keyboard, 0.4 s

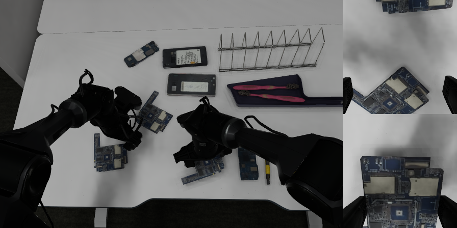R 28 813 245, 4 100 -3, 95 -3 30, 74. L -206 800 310, 1 100 1, 80 0 -60, 94. Camera 858, -7 91 42, 100 8 0

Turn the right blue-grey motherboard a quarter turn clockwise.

R> f9 s12 e32 l1 x11 L> d31 r1 w32 q37 j1 x1
